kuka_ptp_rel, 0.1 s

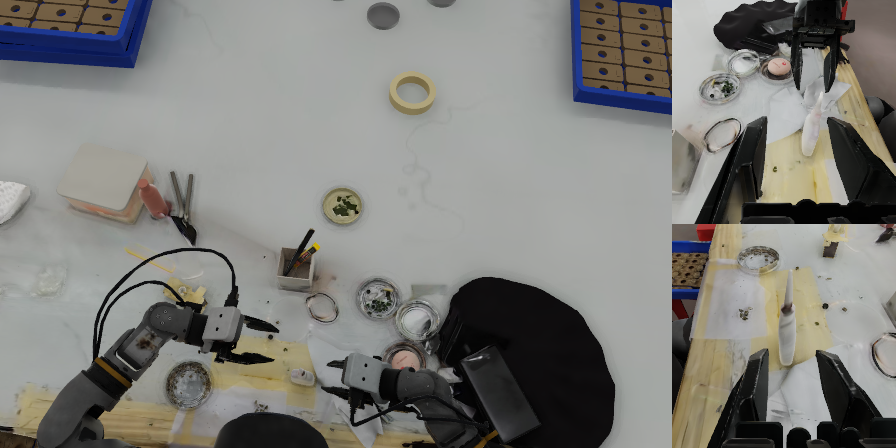R joints -8 -49 22 -29 23 22 51, 193 -35 85, 10 84 -53, 99 -11 1, 34. L joints -27 70 -30 -13 -49 7 -63, 224 68 137, -1 -93 -37, -100 1 0, 41. Camera 39 -40 1030, 42 2 -91, 11 -99 2

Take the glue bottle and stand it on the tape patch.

END
